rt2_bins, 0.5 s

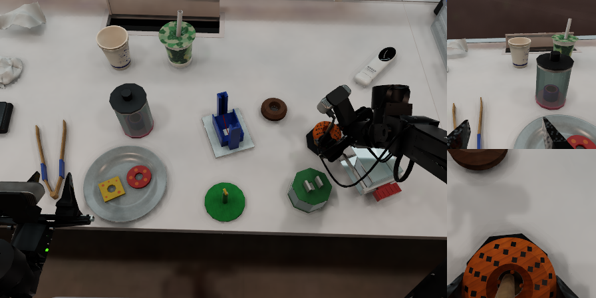R 419 -257 42, 47 34 -81, 61 -79 1, 64. L 249 287 159, 99 -2 -11, -2 -100 0, 55. Camera 8 -6 737, 47 -1 -88, 1 -100 2

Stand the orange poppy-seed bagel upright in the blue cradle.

0 127 128 137 128 129 128 83 140 75 138 99 168 111 114
